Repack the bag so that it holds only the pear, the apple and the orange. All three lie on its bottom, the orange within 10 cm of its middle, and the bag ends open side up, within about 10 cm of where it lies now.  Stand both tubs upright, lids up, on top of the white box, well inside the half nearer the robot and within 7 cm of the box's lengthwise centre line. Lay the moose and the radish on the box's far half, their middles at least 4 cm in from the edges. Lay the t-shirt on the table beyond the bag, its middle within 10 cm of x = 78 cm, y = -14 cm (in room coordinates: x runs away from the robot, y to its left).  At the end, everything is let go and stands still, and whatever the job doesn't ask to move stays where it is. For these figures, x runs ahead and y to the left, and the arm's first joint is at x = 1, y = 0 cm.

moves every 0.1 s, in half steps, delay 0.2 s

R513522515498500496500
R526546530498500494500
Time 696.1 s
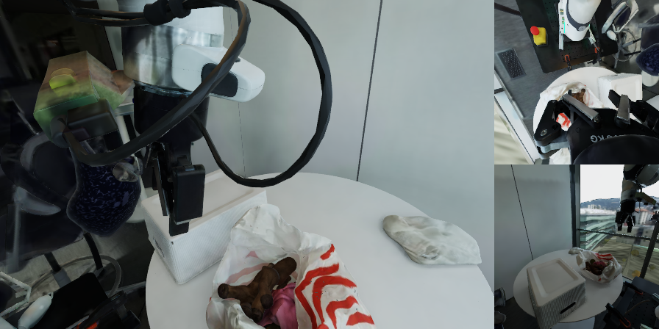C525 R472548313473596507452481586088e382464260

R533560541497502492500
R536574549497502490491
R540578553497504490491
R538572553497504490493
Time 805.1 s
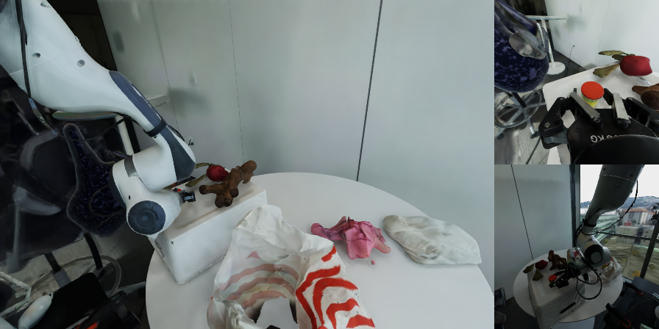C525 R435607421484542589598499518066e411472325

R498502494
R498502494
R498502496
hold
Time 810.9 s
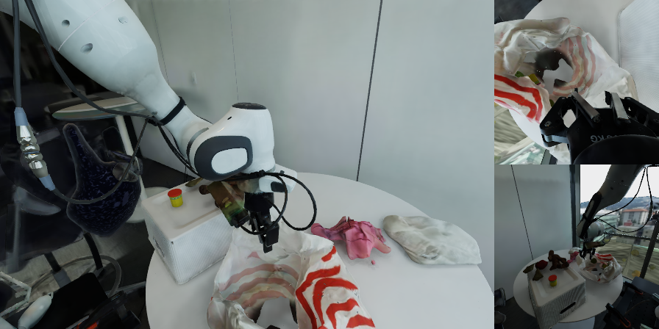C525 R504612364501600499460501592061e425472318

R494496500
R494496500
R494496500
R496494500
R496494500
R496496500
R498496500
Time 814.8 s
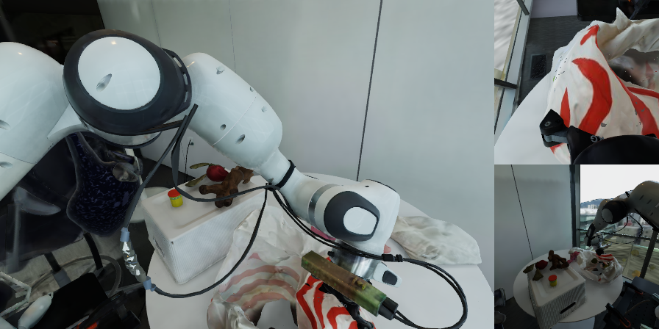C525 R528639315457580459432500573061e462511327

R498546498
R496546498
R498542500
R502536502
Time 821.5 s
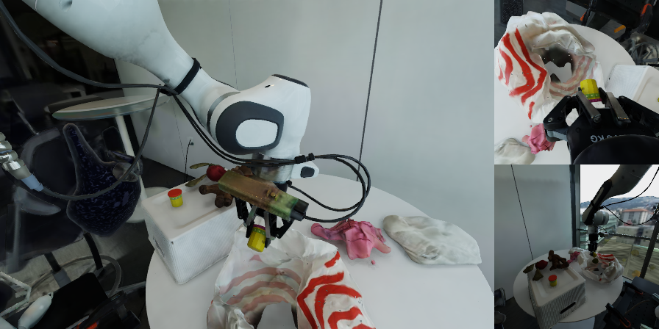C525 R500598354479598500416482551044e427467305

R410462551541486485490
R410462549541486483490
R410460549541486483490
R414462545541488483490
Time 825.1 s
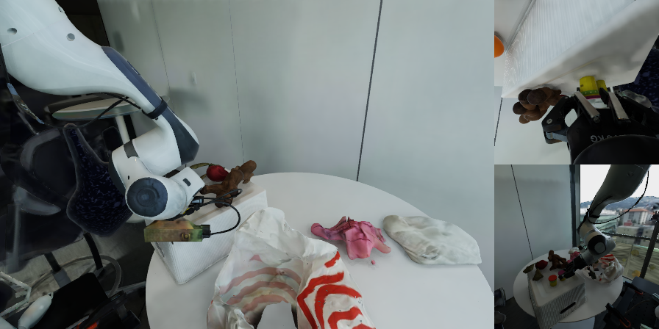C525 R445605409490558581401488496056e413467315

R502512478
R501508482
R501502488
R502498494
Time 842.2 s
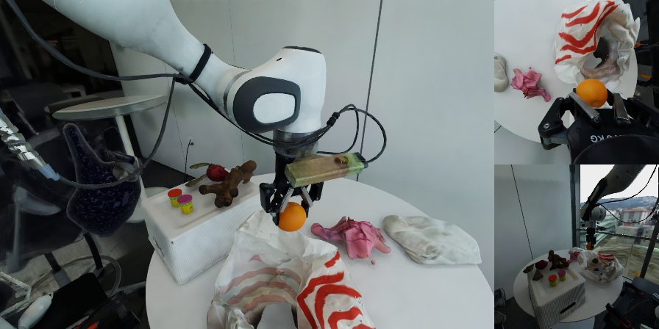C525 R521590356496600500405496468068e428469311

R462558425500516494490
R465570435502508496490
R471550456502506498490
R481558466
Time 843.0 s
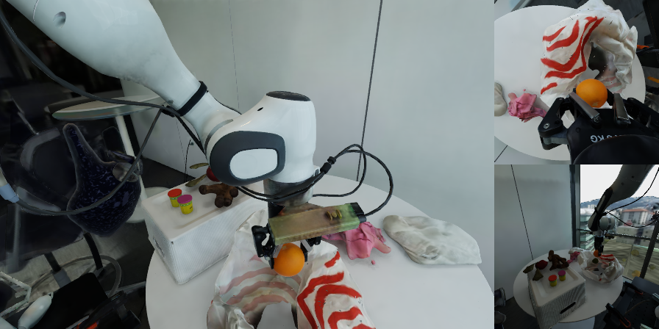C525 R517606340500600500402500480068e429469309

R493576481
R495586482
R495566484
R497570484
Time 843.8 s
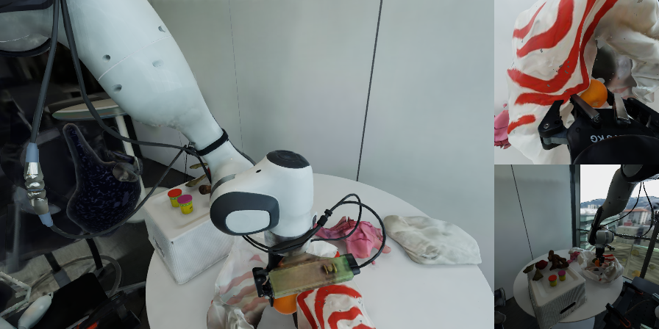C525 R515630336499600499402499480068e439479319

R506542496
R506532496
R506524498
R504516498
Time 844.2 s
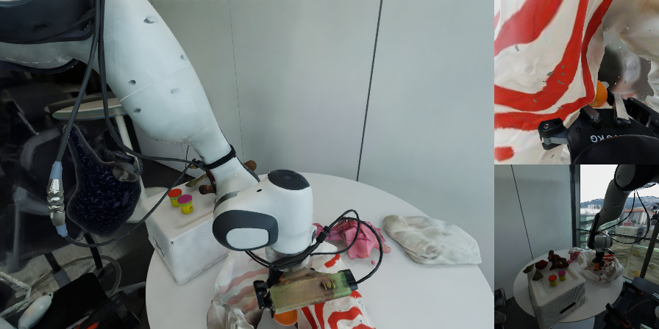C525 R515639336499600499402499480068e444484322

R504512498
R504512496
R504512496
R504510496
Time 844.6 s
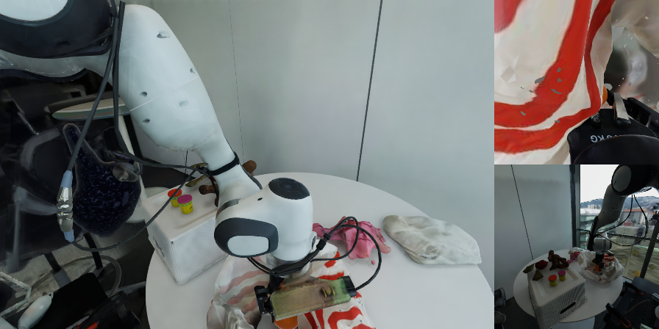C525 R515643336499600499402499480068e446487324

R504504496
R502502494
R500500494500500498520
R499500492500500498520
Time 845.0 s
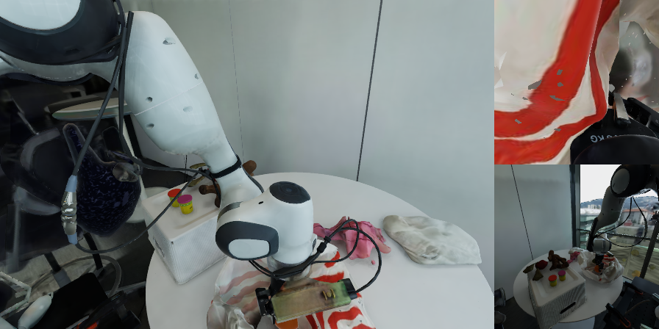C525 R516644336499600500402499480068e448488324

R499500492500500498520
R498498494500500498513
R498496494
R498494496
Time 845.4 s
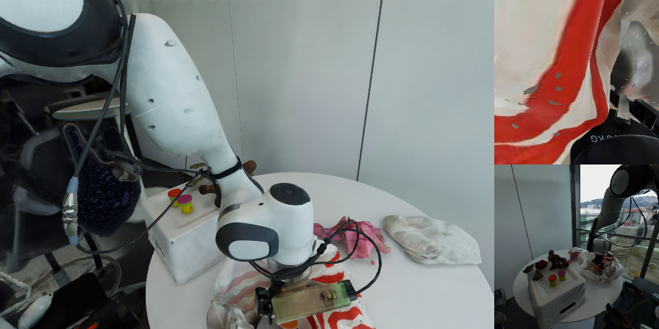C525 R516645336499600499402499480086e448489324

R496494498
R494494498
R494494500
R494494500
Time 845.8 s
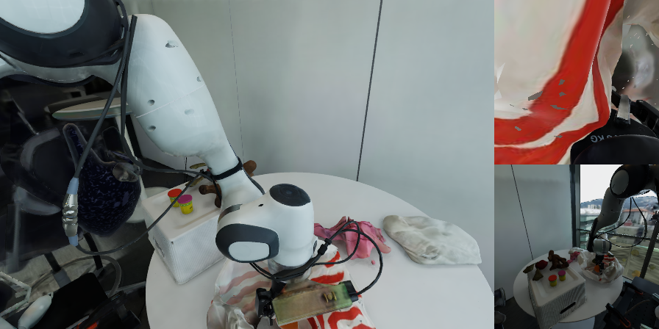C525 R517645336500600499402500480088e448489324

R496494500
R496492502
R498492502
R498494502
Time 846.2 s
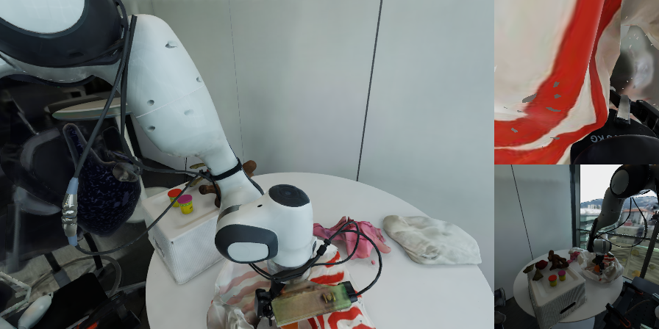C525 R516645335500600499402500480088e448489324

hold
hold
hold
hold
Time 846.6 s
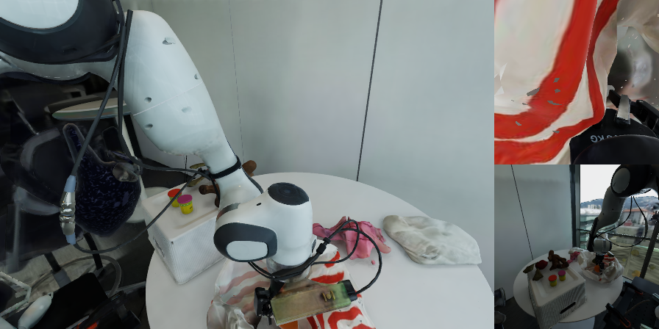C525 R516644336500600500402500480088e448488323

R500458500
R500416500
R498376500
R490352499
R484342499
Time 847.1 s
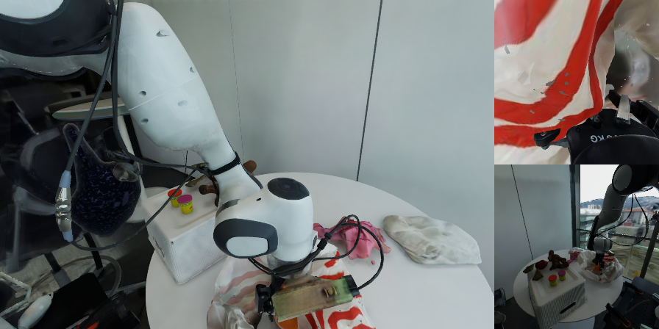C525 R518640336501600500402501479088e445485322

R478344496
R476348494498504504500
R478350494498504504500
R478352494498504504500
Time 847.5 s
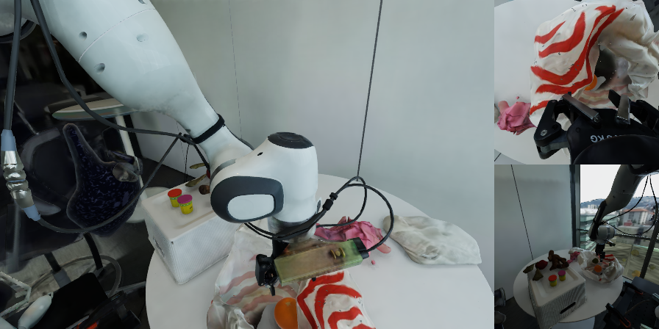C525 R519617336502600501402502478088e434473313

R483352493498506504500
R485394491498506504500
R489436491496506504500
R493474489494506502500
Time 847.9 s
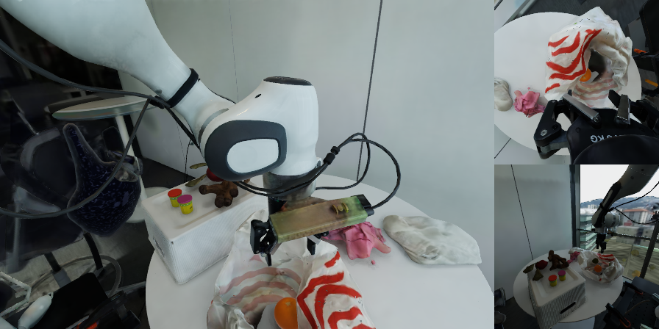C525 R517596337501600502403502477088e426465300

R495496488492506501500
R497504490490506501500
R501502490492504501500
R503500492492504501500
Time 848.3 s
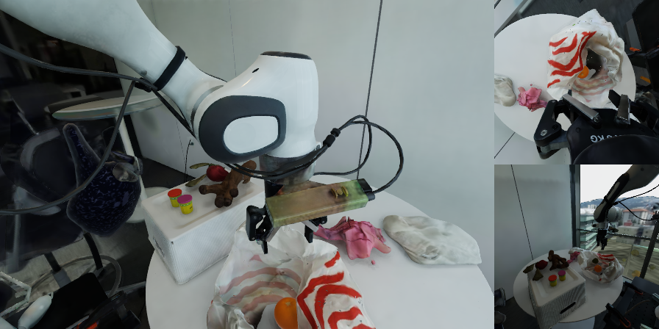C525 R516591337501600503402501478088e423462294

R506498494494504500500
R508498497
R508498499
R508498501
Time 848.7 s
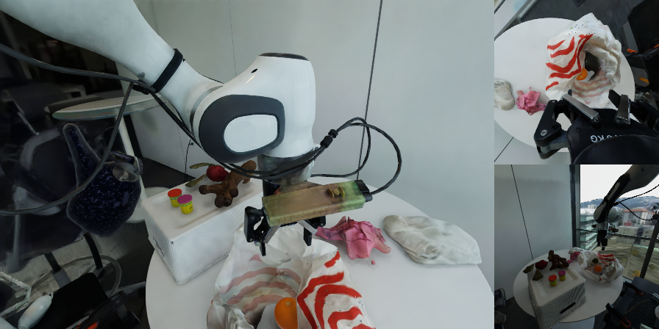C525 R515591336500600500402500480088e422462294

R506500500
R504502500
hold
hold
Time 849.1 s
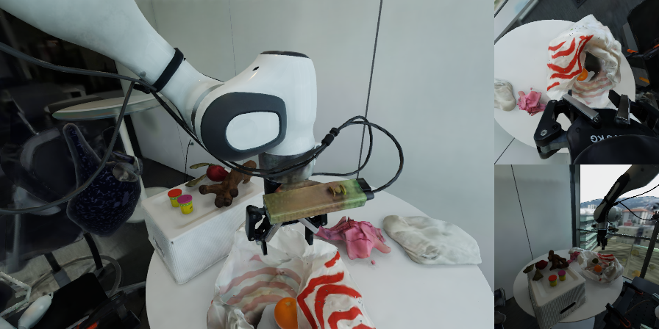C525 R516590336501600500402500480088e423462294

hold
hold
hold
hold
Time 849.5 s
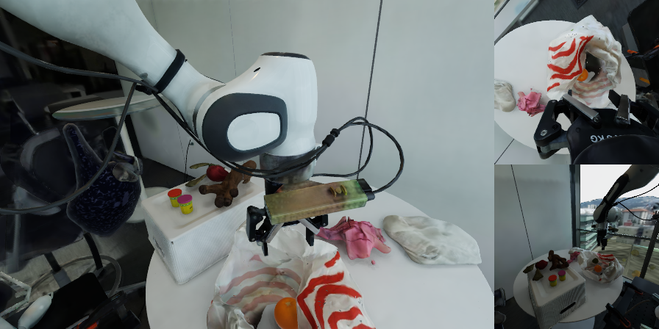C525 R516591335501600499402500480088e423463295

hold
hold
hold
hold
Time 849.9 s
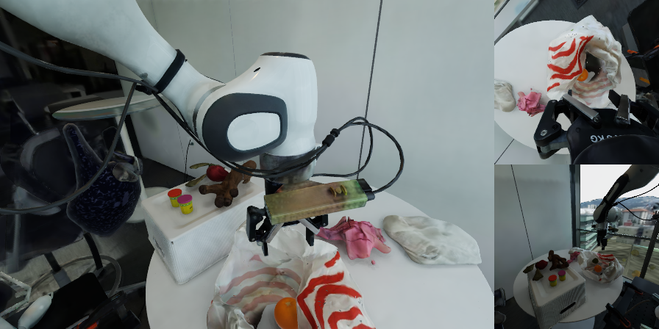C525 R516591335501600499402500480088e423463295

hold
hold
hold
hold
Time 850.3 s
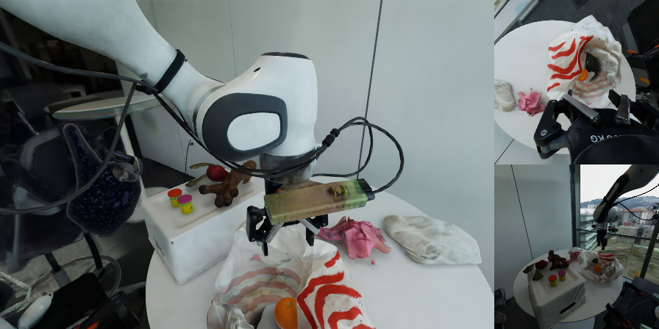C525 R516591335501600499402500480088e423463295

hold
hold
hold
hold
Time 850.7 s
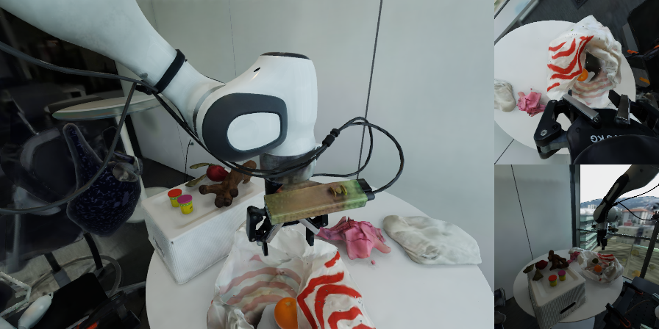C525 R516591335501600499402500480088e423463295

done
